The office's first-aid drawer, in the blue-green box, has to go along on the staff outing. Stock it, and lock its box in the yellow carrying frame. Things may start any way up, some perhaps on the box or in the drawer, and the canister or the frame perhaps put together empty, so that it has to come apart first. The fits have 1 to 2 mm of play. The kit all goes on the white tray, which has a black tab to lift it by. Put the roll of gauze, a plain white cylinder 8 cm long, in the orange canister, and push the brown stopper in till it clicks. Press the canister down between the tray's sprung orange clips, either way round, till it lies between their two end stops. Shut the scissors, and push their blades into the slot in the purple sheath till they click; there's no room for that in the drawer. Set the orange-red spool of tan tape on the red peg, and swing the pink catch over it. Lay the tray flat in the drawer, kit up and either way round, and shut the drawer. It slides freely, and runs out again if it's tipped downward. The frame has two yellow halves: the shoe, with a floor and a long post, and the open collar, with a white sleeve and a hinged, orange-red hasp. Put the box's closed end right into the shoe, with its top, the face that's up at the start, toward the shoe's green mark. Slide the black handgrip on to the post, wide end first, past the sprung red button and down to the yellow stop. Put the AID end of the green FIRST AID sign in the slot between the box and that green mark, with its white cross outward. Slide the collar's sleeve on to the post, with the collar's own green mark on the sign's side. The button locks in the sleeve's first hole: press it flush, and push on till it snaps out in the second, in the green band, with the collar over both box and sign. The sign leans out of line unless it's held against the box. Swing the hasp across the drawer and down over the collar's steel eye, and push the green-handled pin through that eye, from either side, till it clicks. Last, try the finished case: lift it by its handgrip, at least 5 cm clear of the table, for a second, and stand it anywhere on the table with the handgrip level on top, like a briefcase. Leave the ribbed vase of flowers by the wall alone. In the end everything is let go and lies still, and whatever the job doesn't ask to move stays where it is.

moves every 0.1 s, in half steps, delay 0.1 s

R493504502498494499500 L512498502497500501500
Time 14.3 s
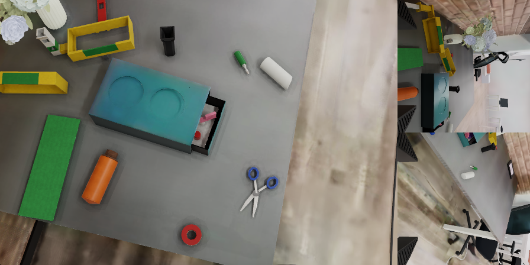C572 R630666285461559570588502547108e623677186 L408666261528527592596502471108e453686161

R486508503497486497500 L526494506
R469516507492470493500 L558488510490500503500
R457524511488458491500e559450493 L584484515486502503500e505482470
R443532514485442488484e579432501 L612488531482504508460e494480472
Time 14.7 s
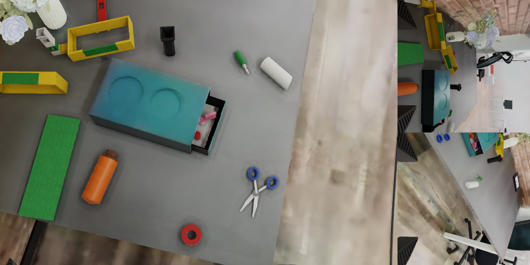C572 R625668286452562562580501560108e627674187 L416665263527532591596501472108e453685159

R437542514481434484484 L628502541477502510460
R425546516482428486487 L640510554477504508460
R419546516484426487493 L637516562477506508460
R414548516486428492500e573416584 L628538563470504510460e318470614
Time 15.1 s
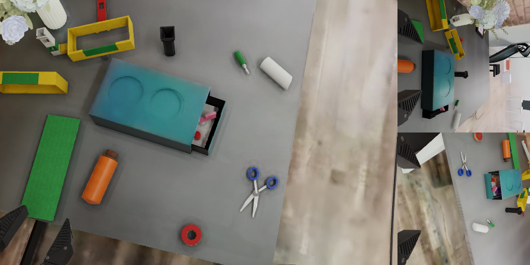C572 R610675290437573527542503591093e642661194 L440664273526544586596500471067e445681158

R408548516487426495500e568402601 L635548572468502516460e277410622
R408560511485426494500 L655562582463506518460e248348651
R400560515486428497500 L679582587454506519465e233276701
R427552506490440498500 L684610591442500518478e238128772
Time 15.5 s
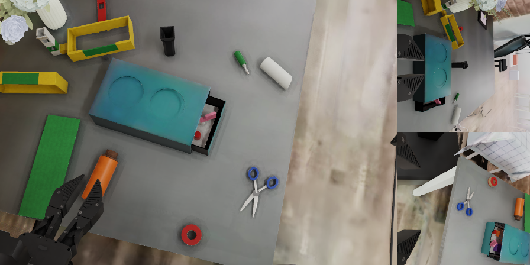C572 R590685293435575486489509599092e654641216 L457664286527548583595502468015e421670169

R451540511494460498500e474252666 L631624555440492517493e302166734
R480524514497480497500e467304618 L567644526440480517500e381240692
R457542516491466495500e417368659 L568658539440480517500e485124777
R452546501491466496500 L549612528461488513500e525226713
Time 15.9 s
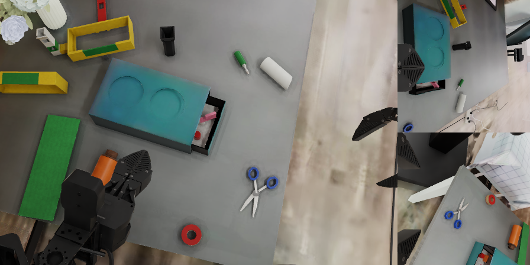C572 R579689296440574469464510593092e652610241 L479670296529562573593499464000e394632194

R472534495494482498500 L493574523478486517500e539320627
R496516494 L469542514490488513500e526420549
L488512504
hold
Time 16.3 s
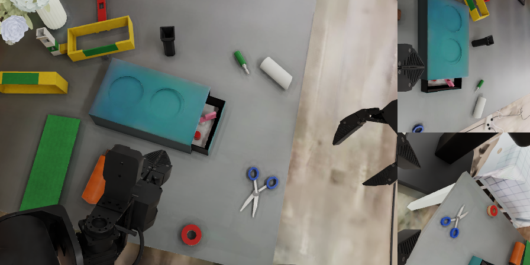C572 R574694296445573460454514588092e644604255 L482681300521572566595501469000e397602217

hold
hold
R503496493502506505500 L505508508497500501500
R504492484504510512500 L513516516495500502500
R511484466509520527500 L535532537490502503500
